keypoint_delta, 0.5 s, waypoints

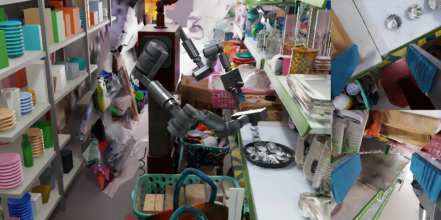R 447 640 1737, 52 10 85, -82 33 46, 58. L 396 651 1936, 37 90 -23, -54 0 -84, 56. Base. Camera 792, 0 34 94, 100 0 0

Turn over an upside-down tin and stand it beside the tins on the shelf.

R423500479497501502503494498 L500500500503500504498500496 B500500501
